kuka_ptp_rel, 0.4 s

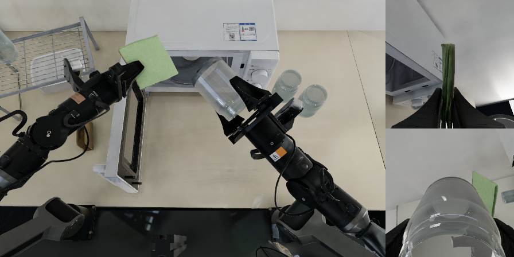R joints 42 41 -30 7 -16 101, 213 -108 402, 74 65 15, -10 34 -94, 75. L joints -33 60 -50 -50 10 -16, 292 85 381, 76 -62 -20, -11 -43 90, 7. Camera -47 -48 866, 38 2 -93, 1 -100 -2

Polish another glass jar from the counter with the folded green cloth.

R: PTP_REL {A1 0.44, A2 0.89, A3 1.78, A4 -3.17, A5 -4.98, A6 3.14}
R: GRIP(33.8)
L: PTP_REL {A1 -14.83, A2 2.64, A3 2.74, A4 -12.83, A5 -15.78, A6 6.24}
L: GRIP(0.0)
